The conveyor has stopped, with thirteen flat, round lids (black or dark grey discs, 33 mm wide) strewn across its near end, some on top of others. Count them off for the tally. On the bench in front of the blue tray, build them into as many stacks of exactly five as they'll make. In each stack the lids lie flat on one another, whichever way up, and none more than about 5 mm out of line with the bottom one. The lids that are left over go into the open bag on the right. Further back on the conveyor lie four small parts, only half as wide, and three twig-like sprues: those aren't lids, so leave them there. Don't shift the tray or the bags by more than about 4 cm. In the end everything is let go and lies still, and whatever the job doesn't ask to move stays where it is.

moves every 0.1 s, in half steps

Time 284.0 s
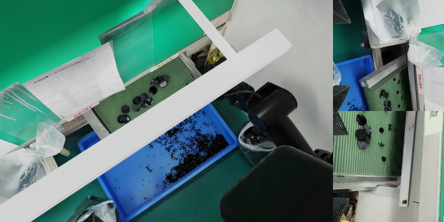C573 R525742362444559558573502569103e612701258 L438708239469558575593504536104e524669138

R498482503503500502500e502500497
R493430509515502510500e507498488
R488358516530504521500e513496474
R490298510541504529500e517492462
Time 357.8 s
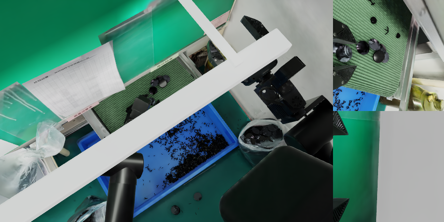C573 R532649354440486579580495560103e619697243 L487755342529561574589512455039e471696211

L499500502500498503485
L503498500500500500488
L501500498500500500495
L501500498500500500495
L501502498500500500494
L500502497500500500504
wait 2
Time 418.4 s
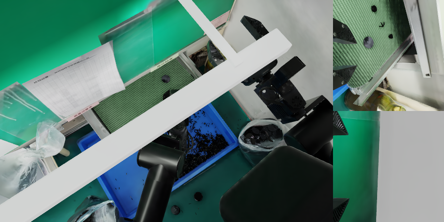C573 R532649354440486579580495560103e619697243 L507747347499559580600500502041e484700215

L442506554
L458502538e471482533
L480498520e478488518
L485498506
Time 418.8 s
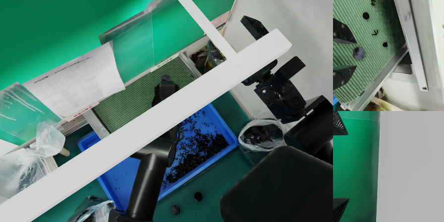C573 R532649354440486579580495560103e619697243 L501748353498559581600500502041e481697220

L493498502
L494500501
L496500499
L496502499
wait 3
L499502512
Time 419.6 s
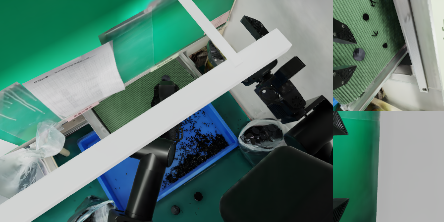C573 R532649354440486579580495560103e619697243 L500748354498559581600501502041e480697221

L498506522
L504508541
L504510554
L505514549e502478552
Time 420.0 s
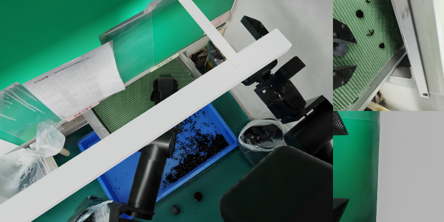C573 R532649354440486579580495560103e619697243 L500751361498559581600500503041e482695228

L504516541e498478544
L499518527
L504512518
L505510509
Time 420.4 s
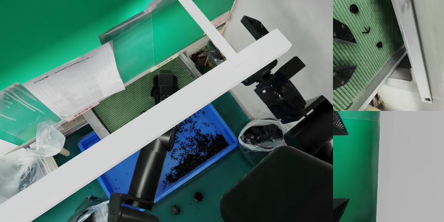C573 R532649354440486579580495560103e619697243 L499755366497559581600501503041e483692234

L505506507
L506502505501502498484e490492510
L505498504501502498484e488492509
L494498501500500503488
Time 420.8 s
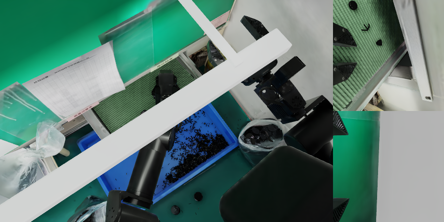C573 R532649354440486579580495560103e619697243 L500755367498559581600500502028e482691235

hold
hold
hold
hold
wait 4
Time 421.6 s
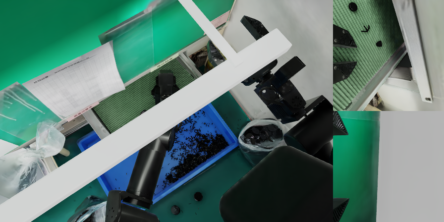C573 R532649354440486579580495560103e619697243 L500755366498559581600501502026e481691235

L501494498500500500517
L501486496500500500517
L497474485500500500513
L491466475500500500505
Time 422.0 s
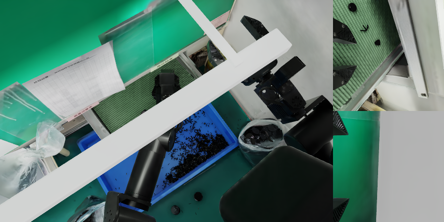C573 R532649354440486579580495560103e619697243 L501751365498559581600500502041e480692232

L487474455499496502500e461506459
L483486434497492500500e461510446
L484498411494490501500
L481504398494488501500
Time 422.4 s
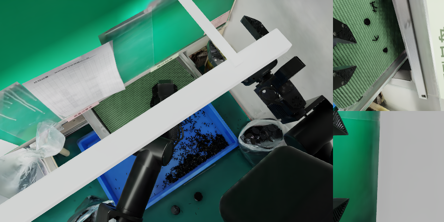C573 R532649354440486579580495560103e619697243 L498747351493560580600501508042e473694222

L484506411496490499500
L485508425496492499500
L490504449
L491504463
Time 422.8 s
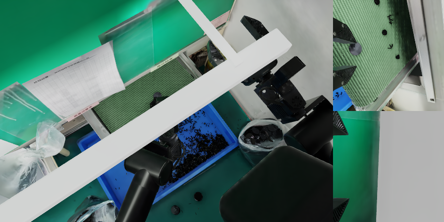C573 R532649354440486579580495560103e619697243 L496748338490562578599500513042e471696210

L492502481
L493502492
L496500499
L494500501
L494500501
L494500501
L496500499
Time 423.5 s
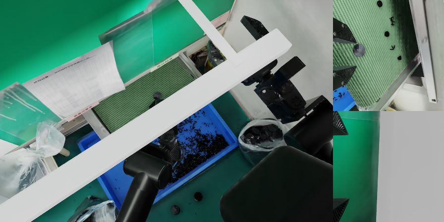C573 R532649354440486579580495560103e619697243 L496748336490562578599500513042e470696209

hold
hold
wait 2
L497504510
L494506521
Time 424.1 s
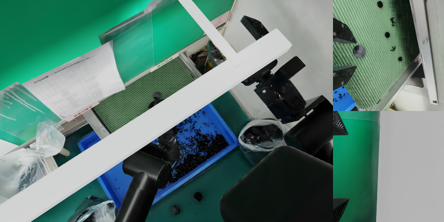C573 R532649354440486579580495560103e619697243 L495749337490562577599500513042e470696209

L488510539502496501500
L485512552503494500500
L491516547
L493518538
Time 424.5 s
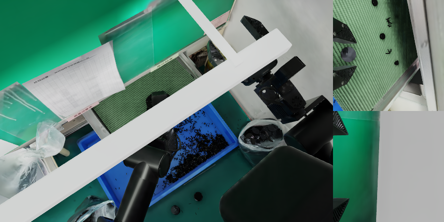C573 R532649354440486579580495560103e619697243 L492752345487562578599500516042e473696215

L495518526
L499518517
L503512510
L505508507
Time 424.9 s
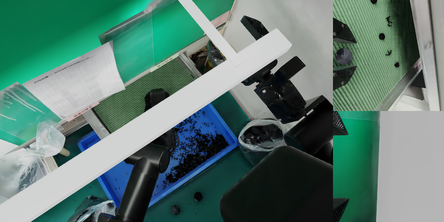C573 R532649354440486579580495560103e619697243 L491755348487562578599500516042e474695218

L506502505500500500483
L506500502500500500483
L506500502500500500487
L504500501500500500495
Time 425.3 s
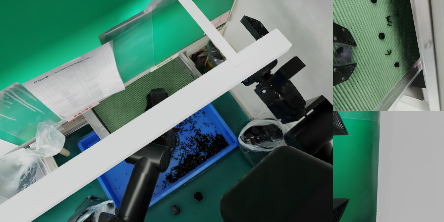C573 R532649354440486579580495560103e619697243 L491755348487562578599500516031e475695219

L504500501500500500495
L503500500500500500495
L503500500500500500505
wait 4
L501492498
L501486496
L505464491
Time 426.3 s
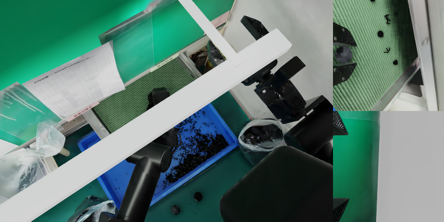C573 R532649354440486579580495560103e619697243 L492753348487562578599500516031e475695218

L504450482
L538450464502504501500
L569464445500508500500
L602478428500524497500
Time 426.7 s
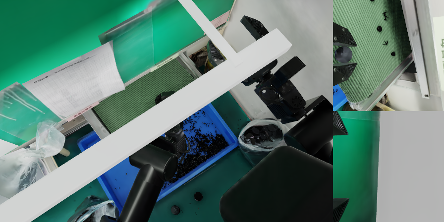C573 R532649354440486579580495560103e619697243 L503744340491561579599500511031e473696213

L612480422501536498500
L608480417500544500500
L608478417499548502500
L604474419500552503500e467486477
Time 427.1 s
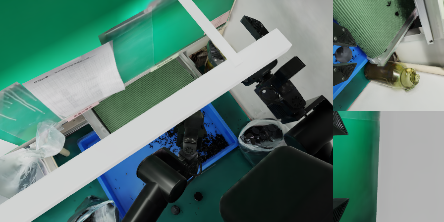C573 R532649354440486579580495560103e619697243 L527739323517561577598500479031e467694206

L605468422502554501500e468484485
L600466421503554500500
L600464421502556501500
L602468428502554501500
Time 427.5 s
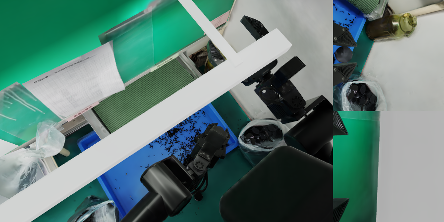C573 R532649354440486579580495560103e619697243 L550733306547561564581499442031e462691207

L608466440504552501500
L620478467503546502500e529504566
L630486493502542501500e555510586
L626518520501528498500
